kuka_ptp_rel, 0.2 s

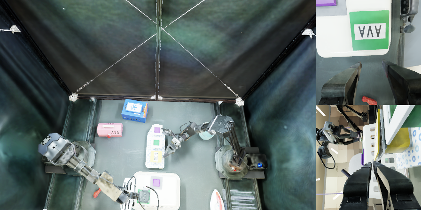R joints -33 31 38 103 85 -69, 7 -53 96, -70 71 0, -1 -2 -100, 0. L joints -32 6 10 7 62 -34, -205 110 150, -2 -24 -97, -100 3 1, 34. Camera -220 6 1255, 43 -1 -90, 2 -100 2

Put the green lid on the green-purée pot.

R: PTP_REL {A1 -0.39, A2 -0.58, A3 1.05, A4 -0.28, A5 0.22, A6 -0.36}
L: GRIP(34.4)
